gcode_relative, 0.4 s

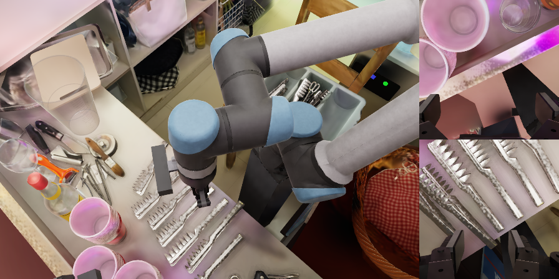R 79 -165 253, -1 0 -100, 77 -64 0, 40. L 65 160 318, -1 1 -100, -86 50 1, 85. Camera -89 10 960, 28 -36 -89, -79 -62 0

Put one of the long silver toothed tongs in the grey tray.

T1 G91 G1 X-34.9 Y1.8 Z-61.3 A0.3 B-0.1 C26.0 S33.7
